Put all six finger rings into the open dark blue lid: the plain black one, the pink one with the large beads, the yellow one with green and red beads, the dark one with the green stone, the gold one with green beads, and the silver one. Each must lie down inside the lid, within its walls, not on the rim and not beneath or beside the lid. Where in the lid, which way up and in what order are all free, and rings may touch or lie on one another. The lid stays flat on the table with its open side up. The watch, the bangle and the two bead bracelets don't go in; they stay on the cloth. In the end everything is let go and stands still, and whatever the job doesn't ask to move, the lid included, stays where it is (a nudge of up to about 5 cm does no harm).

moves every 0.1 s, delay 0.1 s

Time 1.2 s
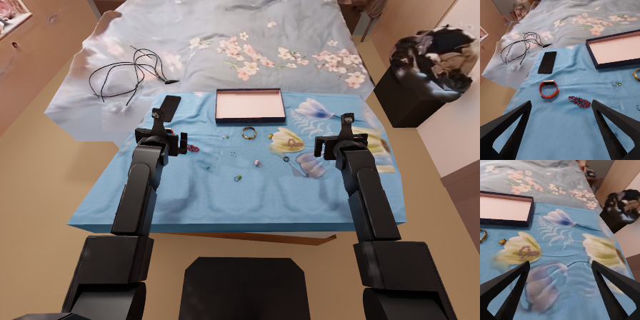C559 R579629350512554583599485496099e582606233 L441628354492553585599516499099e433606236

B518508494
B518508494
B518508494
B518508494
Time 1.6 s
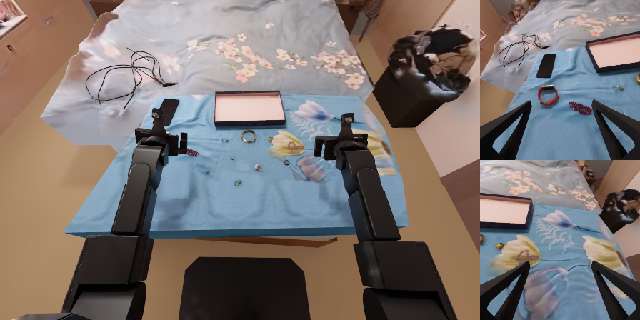C559 R578632349513554583599485495099e580608231 L441630354493553585599516498099e432609236

B518508494
B518508494
B518508494
B518508494
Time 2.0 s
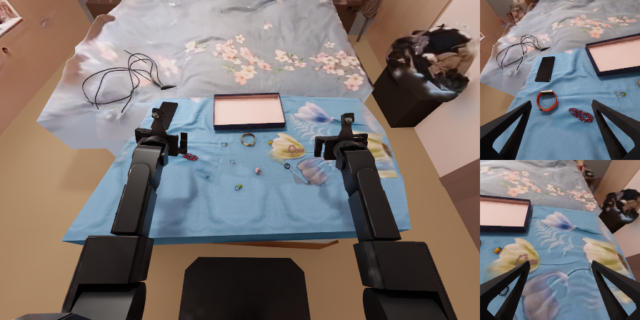C559 R577631350511554583599485497099e581607233 L439629353492553585599516500099e432608236

B519508493
B519508493
B519508494
B518508494
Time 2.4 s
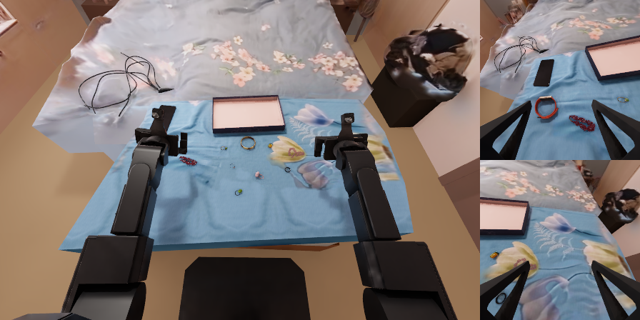C559 R582631352513554583599485495099e584607235 L445629358494553585599516498099e435608240

B518508494
B518508494
B518508494
B518508494
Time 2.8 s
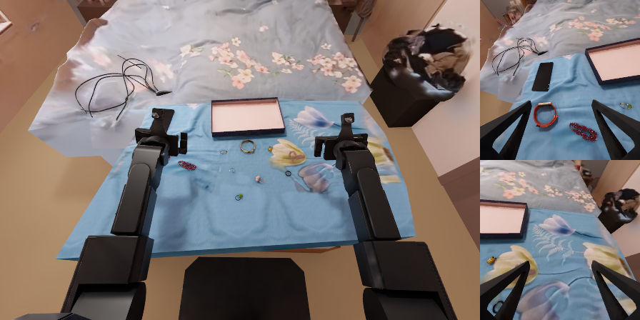C559 R577630353513554583599485495099e578607235 L439629358494553585599516498099e430607240

B518508494
B514506495
B509504497
B505503498
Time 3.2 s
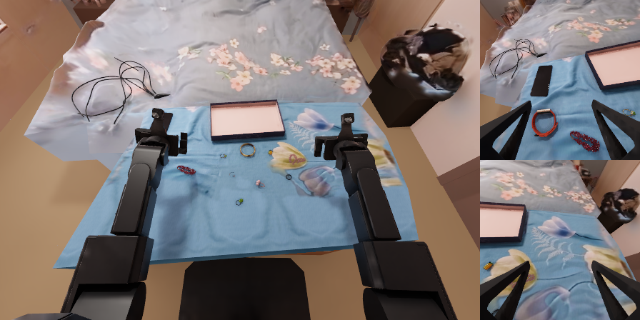C559 R580630349511554583599485497099e584607232 L442629352492553585599516500099e435608234

hold
hold
Re500503500 Le500503500
Re501506500 Le499506500
Re501509500 Le499509501
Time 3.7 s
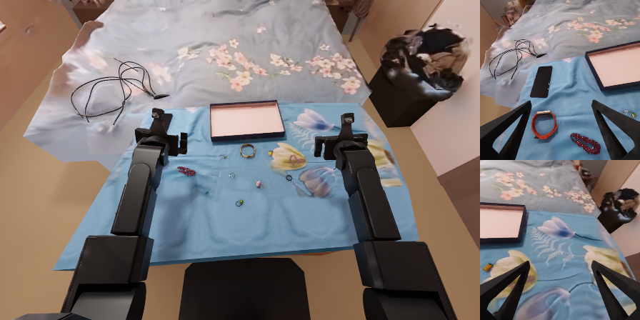C559 R579630350511555583599485497099e582607233 L441628353492553584599516500099e434607235

Re501512500 Le499512501
R500502501e501513500 Le499513501
R501503501e502513500 L500503501e499513501
R501502501e502513500 L499502501e498513501
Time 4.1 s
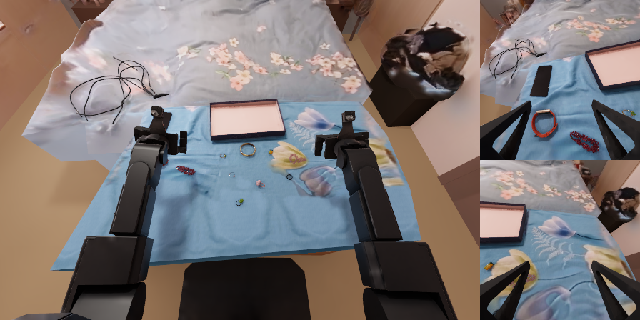C559 R575626348511555583599485497099e579605231 L438624350492554584599516500099e431605233

R501501501e502513501 Le498513501
R502501501e502513501 L498501500e498513501
R502502501e502513501 L498503500e498513501
R502502501e502513501 L498503500e498513501
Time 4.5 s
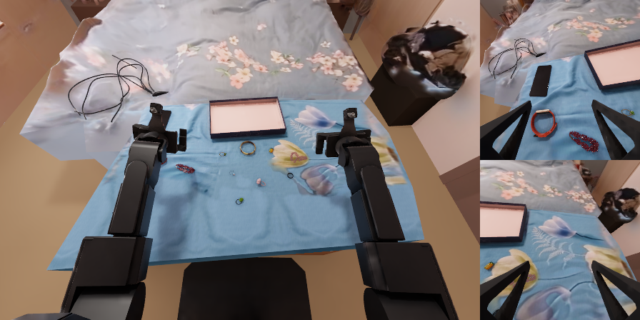C559 R579624350512555583599484496099e583605233 L443622353493553584599516499099e434606236

R502501501e502513502 L497503500e498513501
Re502513502 L497502501e498513502
R500502501e501513502 L498502501e498513502
R500504500e501513501 L499501501e499513503
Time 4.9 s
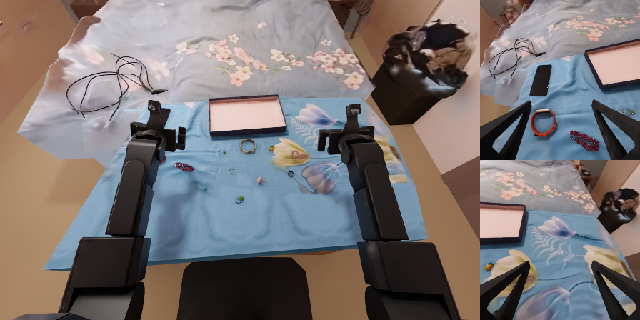C559 R578620349511554583599484497099e583605232 L441620351492554584599516499099e433606235

R500504500e501513501 Le499513503
R501503500e501513501 L499502501e499513503
R500502500e501513502 L499503501e499513502
R500502500e501513502 L500503500e499513502
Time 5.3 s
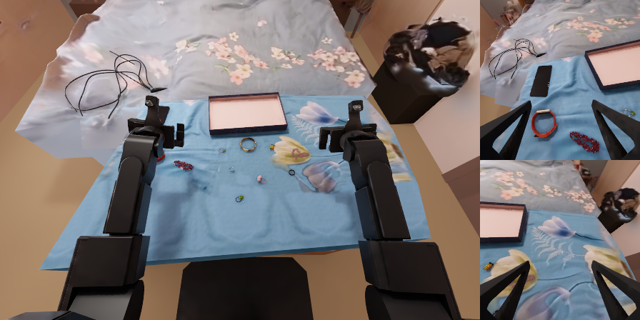C559 R579619351511555583599484497099e584606235 L442617354492553584599516499099e434607237

R500504500e501513502 L500503500e499513502
R500504500e501513502 L500503500e499513502
R500503500e501513502 L500503500e499513502
R500502500e501513502 L500503500e499513502
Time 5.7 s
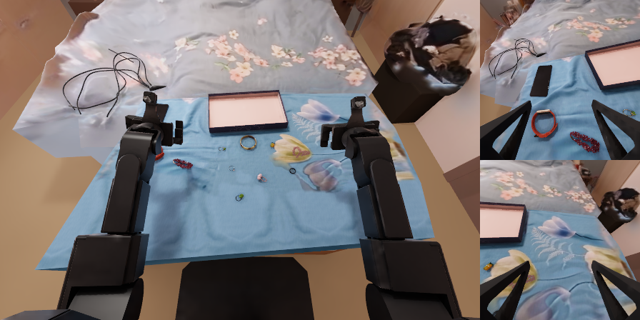C559 R577615350511554583599485496099e582606234 L440614353492553584599516499099e431606237

R500503500e501513502 L500503500e499513502
R500503500e501513502 L500504500e499513502
R500503499e501513502 L500503500e499513503
R500503500e501513502 L500503500e499513503
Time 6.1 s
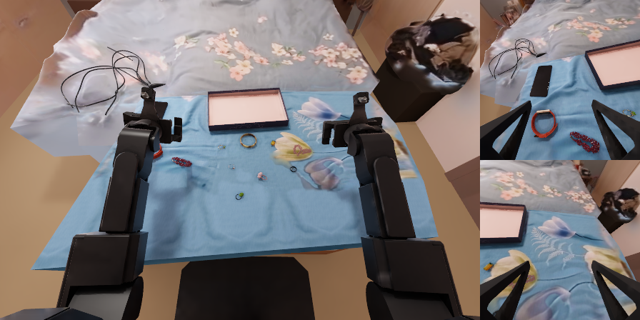C558 R578612351512554583599485495099e582605236 L441611356493553584599516498099e431606241

R500503500e501511502 L500503500e499511502
R500503500e501509502 L500503500e499509501
R500503499e501508501 L500503499e499508502
Re501507501 Le499507502
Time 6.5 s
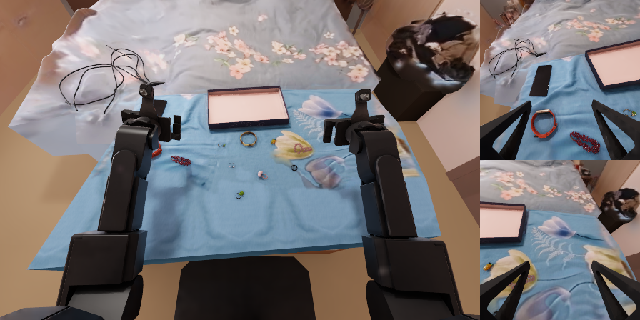C559 R579608352511554583599485497099e585603238 L442607355492553584599516499099e433604241

Re501506502 Le499506502
Re501507502 Le499507502
Re501507502 Le499507502
Re501507501 Le500507502
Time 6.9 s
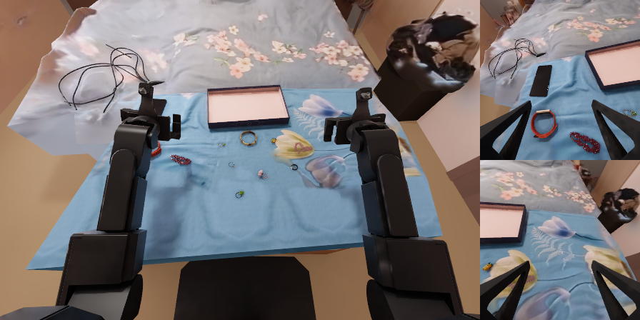C559 R579607353511554583599485497099e585603238 L442606355492553584599516499099e433604241

Re501507502 Le500507502
Re501507502 Le500507502
R500502499e500507501 Le499507502
Re501507502 Le499507502
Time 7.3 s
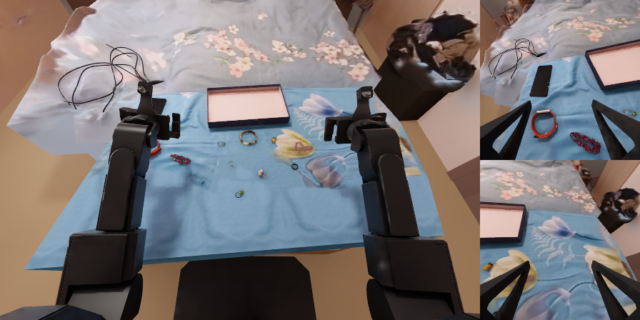C559 R578610349512554583599485496099e583606234 L440608352492553584599516499099e431607237

Re501507502 Le499507502
Re501507502 Le499507502
Re501507502 Le499507502
Re501507502 Le499507502
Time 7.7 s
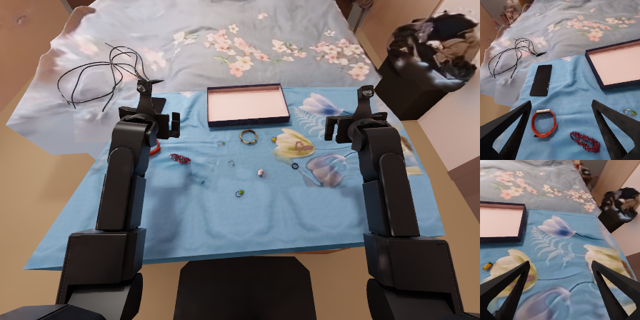C559 R578609348512554583599485496099e583606235 L440607352492553584599516499099e430607238

R500502499e501507502 Le500507502
Re501507502 Le500507502
Re501507502 Le499507502
Re500506502 Le499506502
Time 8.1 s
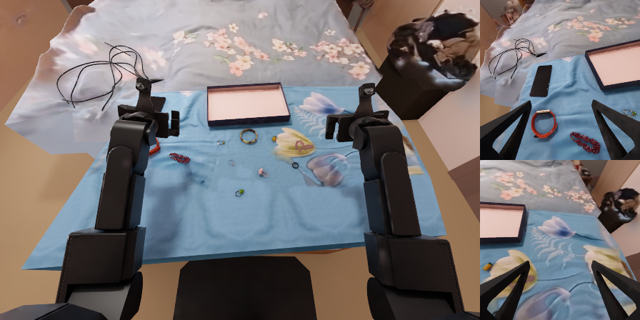C559 R578608347512554583599485496099e583607234 L440607351492553584599516499099e430608237

Re500505501 Le499505502
Re500505502 Le499505502
Re500505502 Le499505502
Re500504501 Le500504501
hold
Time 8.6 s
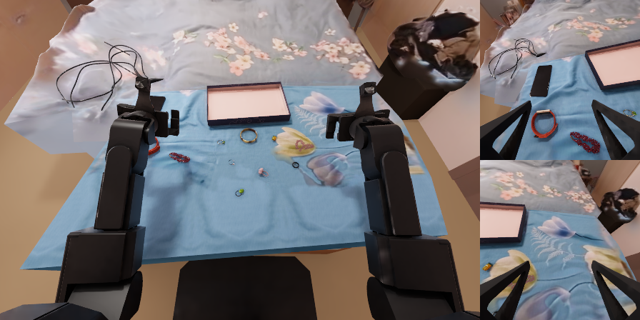C559 R578608347512554583599485496099e583607234 L440606351492553584599516499099e430607238

hold
hold
hold
hold
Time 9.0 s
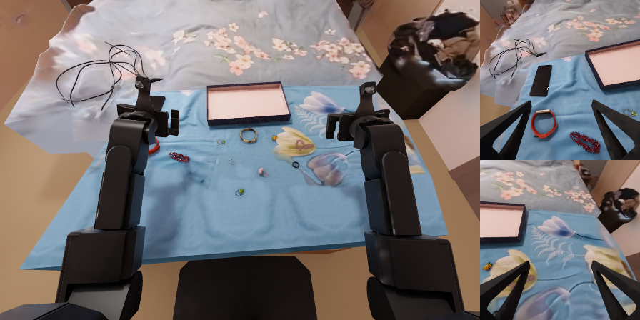C559 R578607347512554583599485496099e583607234 L440606351492553584599516499099e430607238

hold
R494504496493496501460
R488508492485492502460
R478511486482490501467
R467517480480489501488
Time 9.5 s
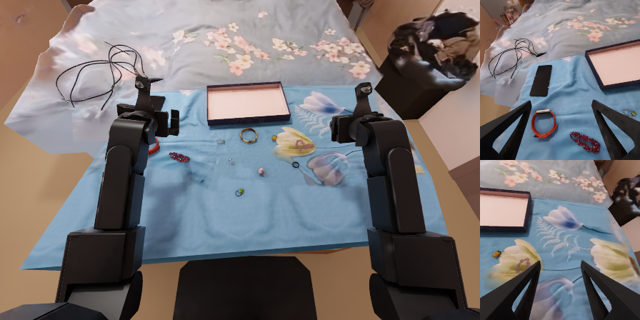C559 R575610344505567574599488504059e584606236 L440606351492553584599516499099e430607238

R450527472478488502500
R446530470477489502500
R446532473478490502500
R452534477480492501500
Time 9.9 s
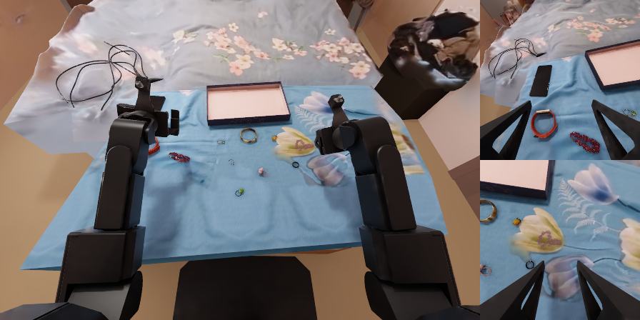C559 R560620333495587548598494521052e583606238 L440606351492553584599516499099e430607238

R466534482481495499500e491501511
R474533485483497498500e529485527
R483524491488497498500
R503518495492496491500
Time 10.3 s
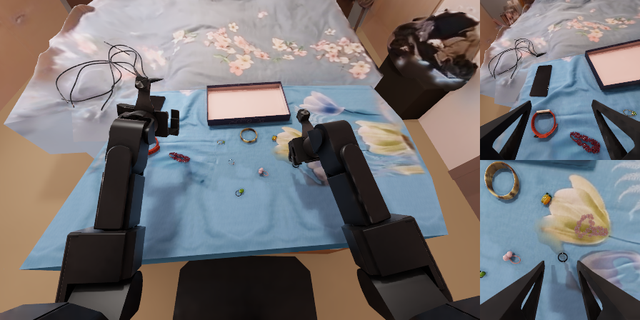C559 R544630327489596526596503527052e582605244 L440606351492553584599516499099e430607238

R501513497495501497500e517488516
R497509497498497497500
R500508497
R500507497
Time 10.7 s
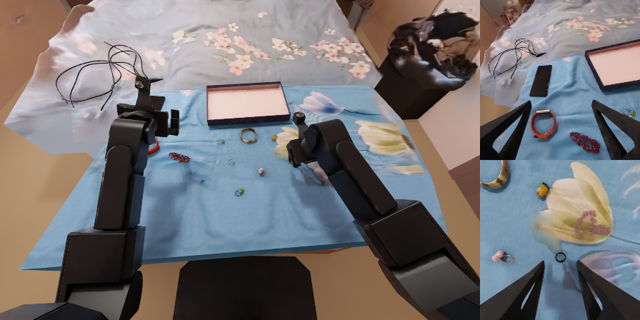C559 R545631326493597522596501527052e591600250 L440606351492553584599516499099e430607238

R500507497
R500507497
R501506498
R501504498
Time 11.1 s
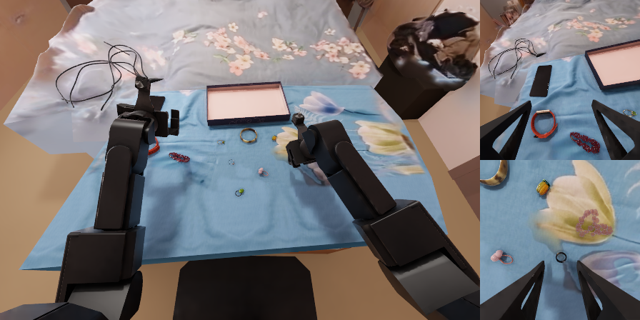C559 R545632326493597521596500528052e591600251 L440606351492553584599516499099e430607238

R500503499
R500502499
R500502499
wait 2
R500505499
R499509498
R499513496499499499500
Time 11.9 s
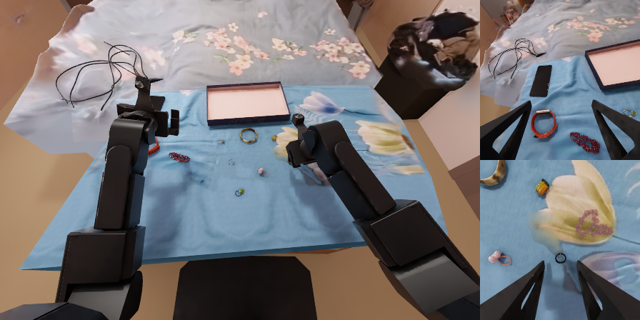C559 R545633326494597522596500527052e591600251 L440606351492553584599516499099e430607238

R500513495e509495504
R500513495e511494505
R504511498
R501506503
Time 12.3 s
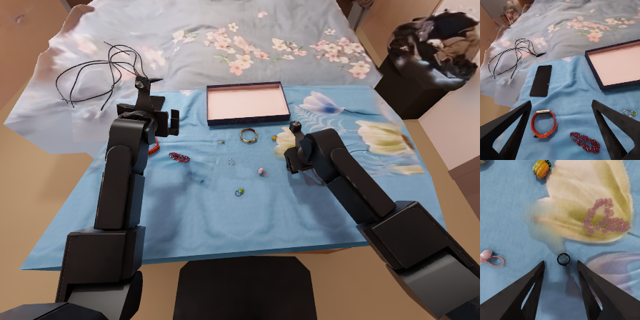C559 R545638324494598520596500528052e594598251 L440606351492553584599516499099e430607238

R498506502
R497506501e506495508
R498505500e506495508
R500504499
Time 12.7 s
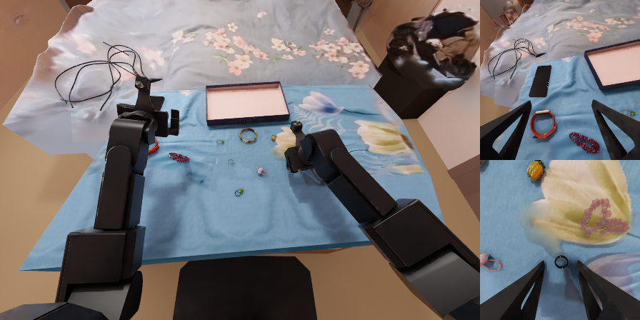C559 R545639325493598521596500527052e595597252 L440606351492553584599516499099e430607238

R500502500
R500503500
R500503500
R500504499
R500504500499500500460
R500503500499500500460
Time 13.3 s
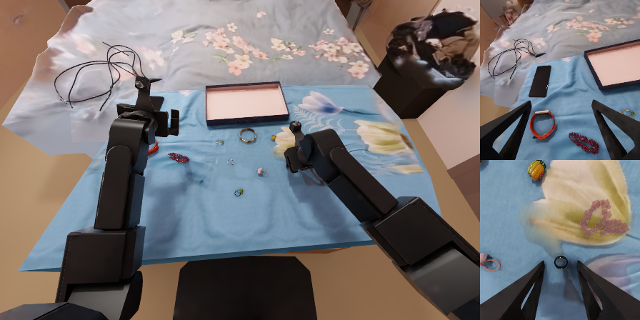C559 R545639325494598521596500529045e596597253 L440606351492553584599516499099e430607238

R501503500499501500468
R500501498500500500487
R499500498500500500487
R499500498500500501487
